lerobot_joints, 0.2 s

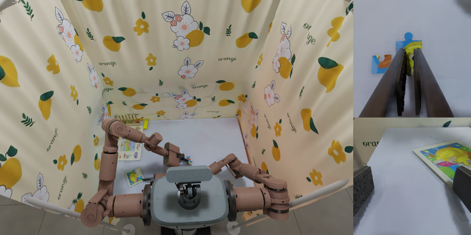R joints -55 102 146 76 -53 -28 -79, 178 265 20, 6 95 -32, 100 -7 0, 82. L joints -36 100 -140 108 -52 3 112, 320 -20 57, -3 -68 -73, -100 7 -2, 6. Camera -164 35 1288, 57 -1 -82, -5 -100 -3
{"right_j1.pos": -55.1, "right_j2.pos": 102.1, "right_j3.pos": 146.1, "right_j4.pos": 76.2, "right_j5.pos": -53.0, "right_j6.pos": -27.9, "right_j7.pos": -78.9, "right_grip.pos": 100, "left_j1.pos": -36.0, "left_j2.pos": 100.3, "left_j3.pos": -140.3, "left_j4.pos": 107.6, "left_j5.pos": -52.0, "left_j6.pos": 2.6, "left_j7.pos": 112.5, "left_grip.pos": 8}

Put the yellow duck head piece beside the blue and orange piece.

{"right_j1.pos": -55.1, "right_j2.pos": 102.1, "right_j3.pos": 146.1, "right_j4.pos": 76.2, "right_j5.pos": -53.0, "right_j6.pos": -27.9, "right_j7.pos": -78.9, "right_grip.pos": 100, "left_j1.pos": -32.5, "left_j2.pos": 100.5, "left_j3.pos": -141.9, "left_j4.pos": 106.9, "left_j5.pos": -52.3, "left_j6.pos": -1.3, "left_j7.pos": 112.8, "left_grip.pos": 2}
